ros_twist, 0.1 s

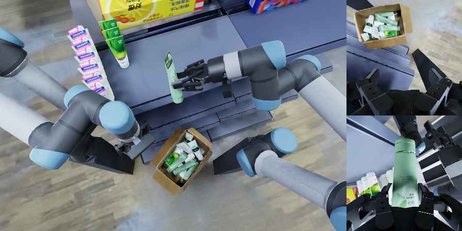R 135 -14 477, -1 90 -43, -91 16 37, 44. L -29 142 295, 1 1 -100, -68 74 0, 85. Camera -193 -1 1021, 35 0 -94, 0 -100 0

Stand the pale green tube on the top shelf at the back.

right_twist: {linear: {x: 0.257, y: 0.103, z: -0.025}, angular: {x: 0.26, y: -0.33, z: 0.41}}
right_gripper: {position: 0.004}
left_twist: {linear: {x: 0.000, y: 0.000, z: 0.000}, angular: {x: 0.00, y: 0.00, z: 0.00}}
left_gripper: {position: 0.085}
